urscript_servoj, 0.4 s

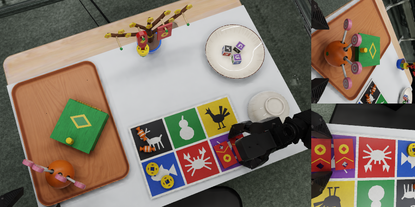R joints -14 -68 56 -125 11 27 59, 250 -194 17, -10 27 -96, 94 34 0, 68. L joints 97 42 24 -126 28 -17 -3, 129 320 90, 68 -29 -68, -39 -92 0, 95. Camera 150 39 877, 26 0 -96, -1 -100 0
servoj([-0.2475, -1.1864, 0.9750, -2.1776, 0.1923, 0.4635, 1.0237]) # right
rq_move(95) # right
servoj([1.6875, 0.7286, 0.4141, -2.2036, 0.4849, -0.2986, -0.0459]) # left
rq_move(30) # left

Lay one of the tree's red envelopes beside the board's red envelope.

servoj([-0.2455, -1.1869, 0.9778, -2.1755, 0.2022, 0.4539, 1.0178]) # right
rq_move(63) # right
rq_move(31) # left
